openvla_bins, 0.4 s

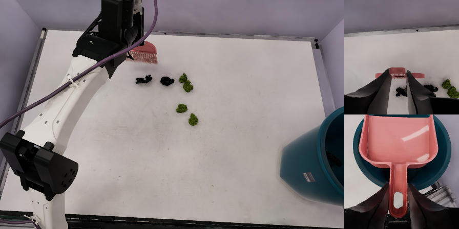R 382 156 374, 46 -55 69, 86 48 -19, 25. L -110 -255 664, 10 -65 76, 99 11 -3, 21. Camera 763, 1 -34 -94

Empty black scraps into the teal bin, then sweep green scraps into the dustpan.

94 109 142 132 132 104 0 128 128 128 128 128 128 0
